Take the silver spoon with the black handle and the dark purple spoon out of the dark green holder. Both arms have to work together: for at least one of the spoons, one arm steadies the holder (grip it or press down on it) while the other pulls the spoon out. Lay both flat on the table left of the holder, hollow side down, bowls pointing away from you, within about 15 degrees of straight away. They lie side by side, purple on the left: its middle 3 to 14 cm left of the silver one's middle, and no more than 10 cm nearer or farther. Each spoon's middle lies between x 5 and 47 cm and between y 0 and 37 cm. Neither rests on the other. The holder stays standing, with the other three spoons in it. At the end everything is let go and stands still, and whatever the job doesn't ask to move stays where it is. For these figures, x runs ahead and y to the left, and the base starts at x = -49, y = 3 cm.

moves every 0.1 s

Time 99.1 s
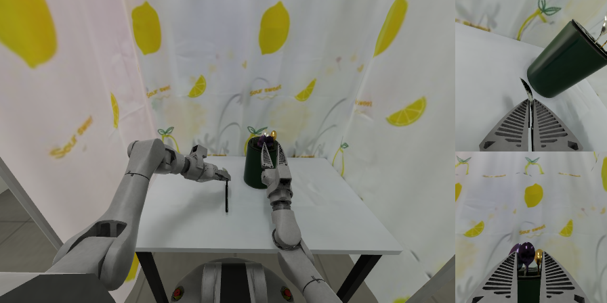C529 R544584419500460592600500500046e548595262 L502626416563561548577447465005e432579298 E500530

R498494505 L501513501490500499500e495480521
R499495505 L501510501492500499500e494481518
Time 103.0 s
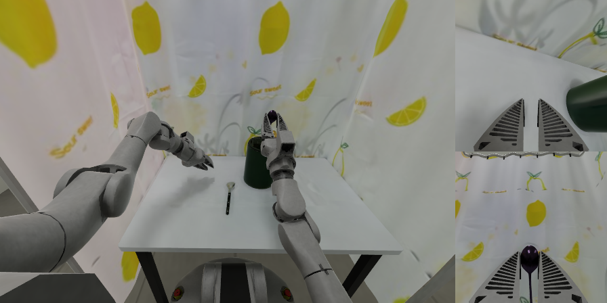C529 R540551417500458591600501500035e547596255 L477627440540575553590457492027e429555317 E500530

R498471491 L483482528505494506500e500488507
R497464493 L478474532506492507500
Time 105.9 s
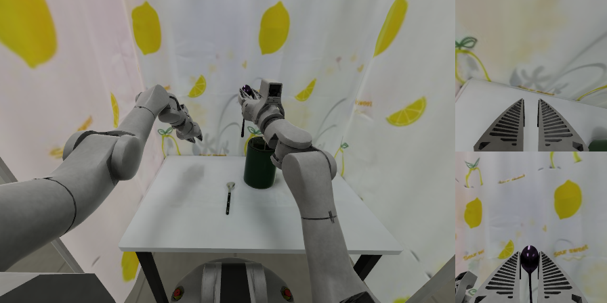C529 R516533424478485596597507524035e541591271 L461603464514570570596474506027e433540324 E500530

R473518505492492501490e502496513
R474520503492492501490e505498512
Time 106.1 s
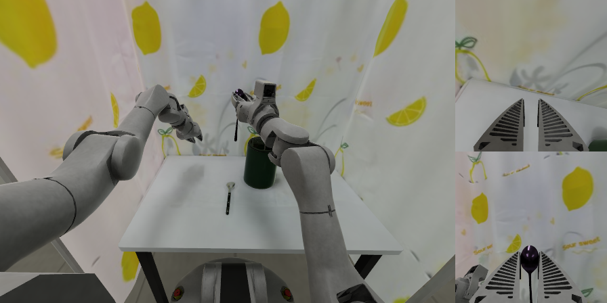C529 R508538425470492595595511530035e541590274 L461603464514570570596474506027e433540324 E500530

R475524502491493501490
R476524502491493501490
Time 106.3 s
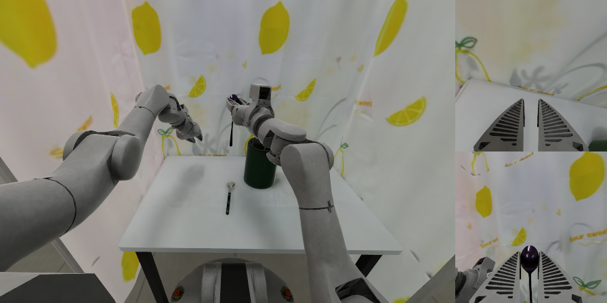C529 R503543425466498594593513534035e541590276 L461603464514570570596474506027e433540324 E500530

R477525499492493501490
R480527497493494501490
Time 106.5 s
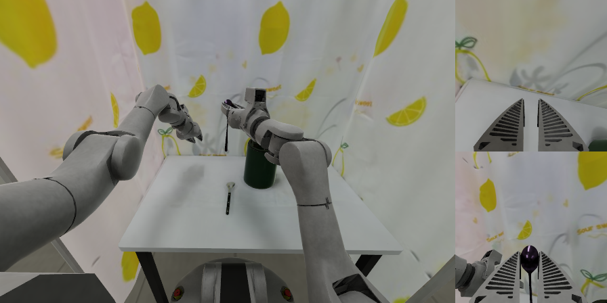C529 R498547425461502592591516538035e540589277 L461603464514570570596474506027e433540324 E500530

R480530495493494502490e506502500
R480533494492494502490e507503499
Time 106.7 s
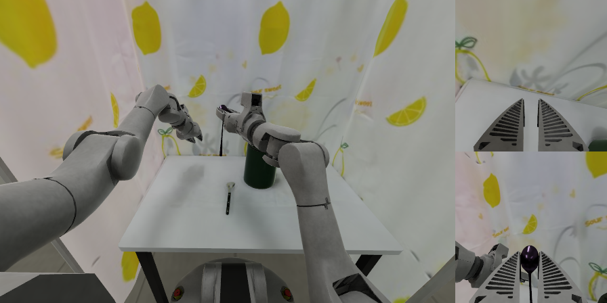C529 R493553423457506590589520542035e541589277 L461603464514570570596474506027e433540324 E500530

R482535494492494500490
R480534493493494500490
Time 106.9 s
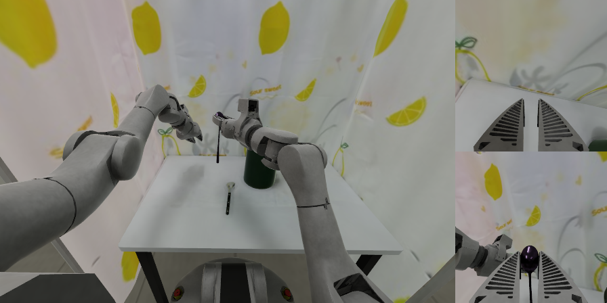C529 R489559422453511588587522544035e542590277 L461603464514570570596474506027e433540324 E500530

R488522495496496500490
R488523495495496501490
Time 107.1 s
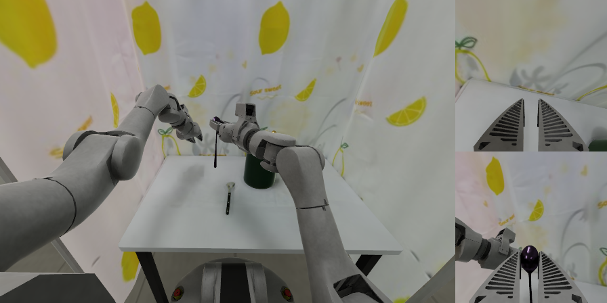C529 R488562421451512586586523546035e542590277 L461603464514570570596474506027e433540324 E500530

R483529494493495501490
R481535493492494501490
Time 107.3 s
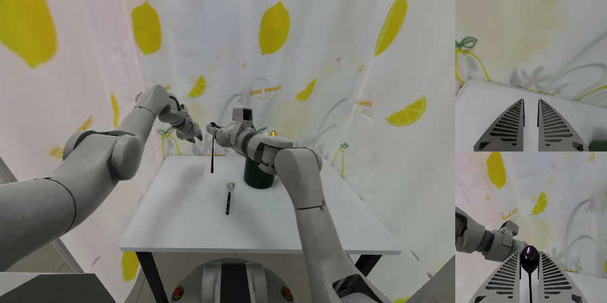C529 R484567420448516584584525548035e542590277 L461603464514570570596474506027e433540324 E500530

R488522495495496501490e505501501
R492523497494498501490
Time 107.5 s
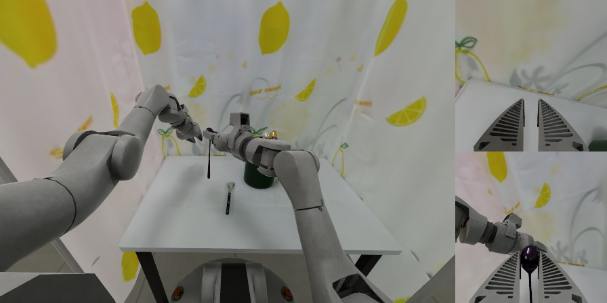C529 R481572418445519581582528550035e542590277 L461603464514570570596474506027e433540324 E500530

R492530498492498500490
R489533497491497500490
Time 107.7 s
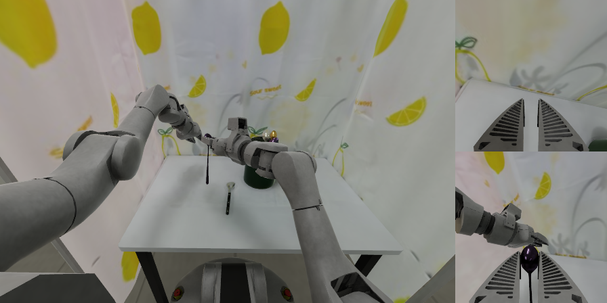C529 R478580417443524579581531549035e542589277 L461603464514570570596474506027e433540324 E500530

R494533498489498501490
R498535499488499501490
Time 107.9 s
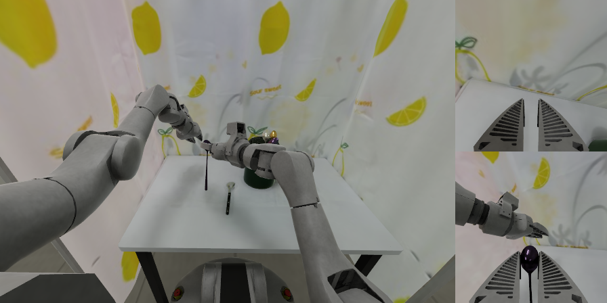C529 R477587417442530576580535548035e541589279 L461603464514570570596474506027e433540324 E500530

R499534500488500500490e501495512
R499534501487500500490e501494515
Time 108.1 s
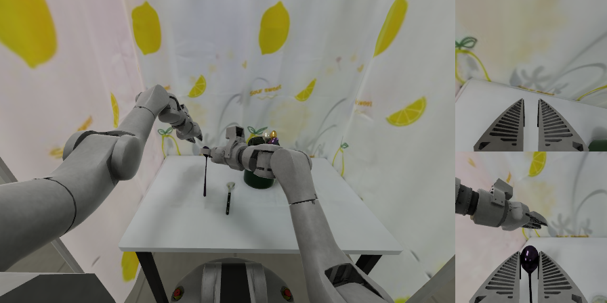C529 R476592416441535573580539545035e541588280 L461603464514570570596474506027e433540324 E500530

R503536502487500499490
R501530501489500500490
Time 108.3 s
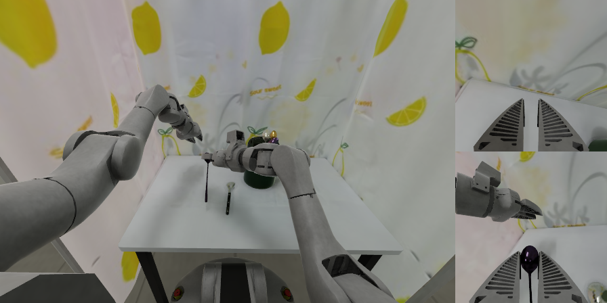C529 R477601417442544569581543541035e540586284 L461603464514570570596474506027e433540324 E500530

R499530500486500501490
R500534501483500500490
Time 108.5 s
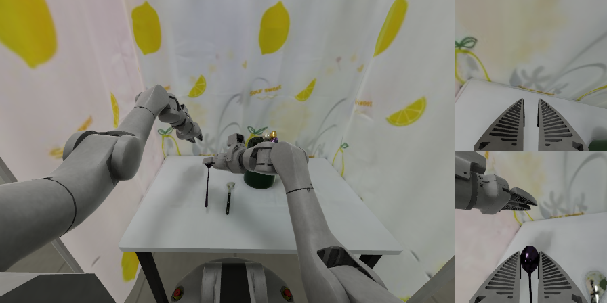C529 R478609417442551564581547535035e538583288 L461603464514570570596474506027e433540324 E500530

R497533500482500500490e498479531
R496530500482500501490e501477533
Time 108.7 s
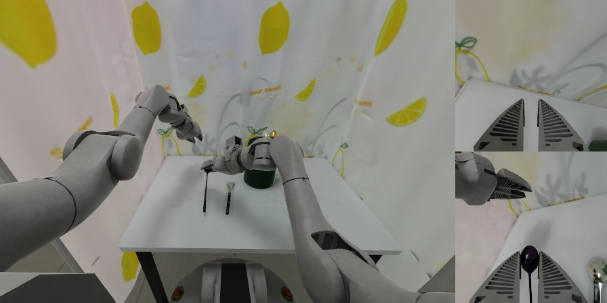C529 R476614416442557558580551531035e537580292 L461603464514570570596474506027e433540324 E500530

R503532503482500499490
R499530501482500500490
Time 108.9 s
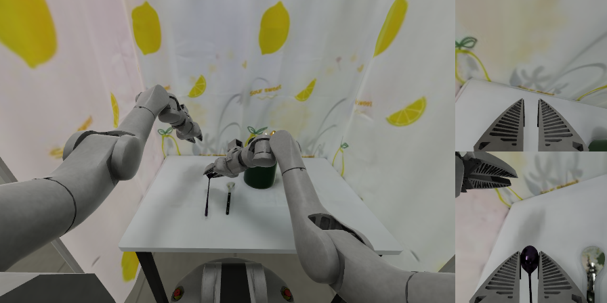C529 R478623416443566548581554521035e537573300 L461603464514570570596474506027e433540324 E500530

R496523500485499501490
R496519500487499500490e509474528
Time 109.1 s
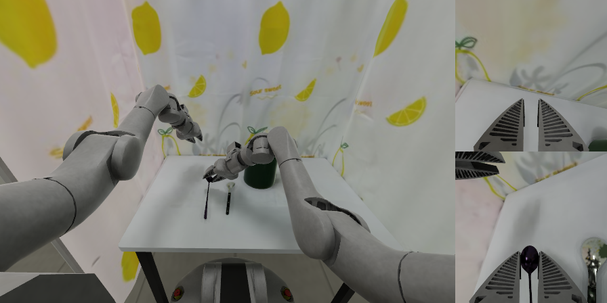C529 R476628415442571540581557516035e537567306 L461603464514570570596474506027e433540324 E500530

R498509501493500500490e511486518
R506510506495502499490
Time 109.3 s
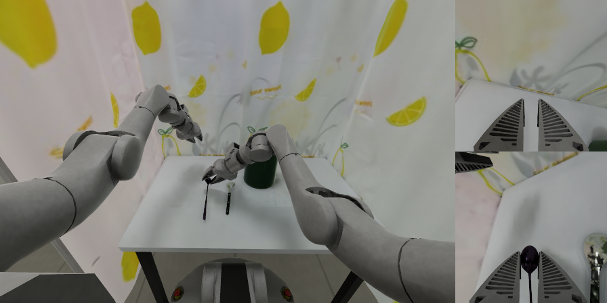C529 R477631415442573537581557513035e539564310 L461603464514570570596474506027e433540324 E500530

R503513503494501500490
R501508503495500500490
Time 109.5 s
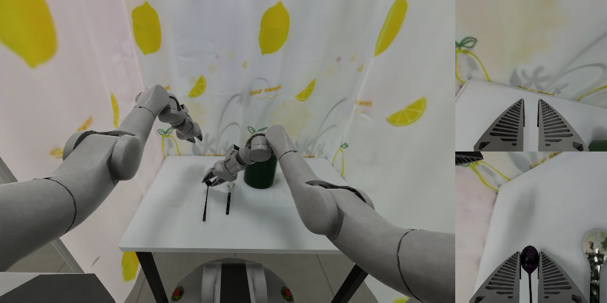C529 R476633415442574533581558511035e540561312 L461603464514570570596474506027e433540324 E500530

R503506504496501500490
R502507503496501500490e508486512
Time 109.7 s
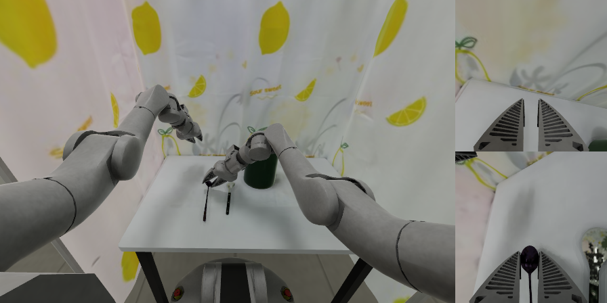C529 R476635415442575531581559509035e541558315 L461603464514570570596474506027e433540324 E500530

R502507503496500500490e508485512
R507506506497501499490
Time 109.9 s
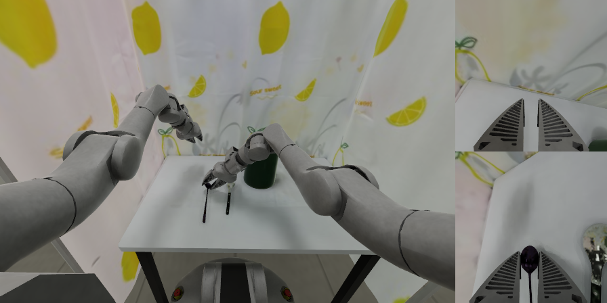C529 R476637414442576528581558508035e542555317 L461603464514570570596474506027e433540324 E500530

R505501507
R501502504499501500490
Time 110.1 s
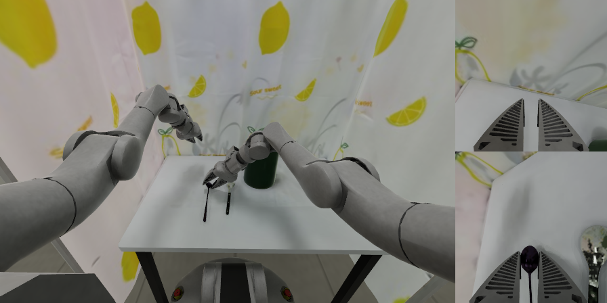C529 R477637415442577528581559507035e542553318 L461603464514570570596474506027e433540324 E500530

R501505502497501500490
R501505502497501500490
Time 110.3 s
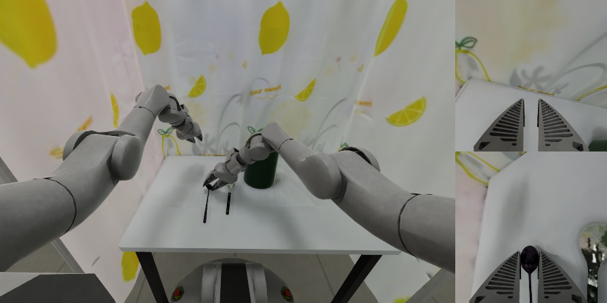C529 R477639415442577526581559505035e542548321 L461603464514570570596474506027e433540324 E500530

R501500504
R500498504e496485504
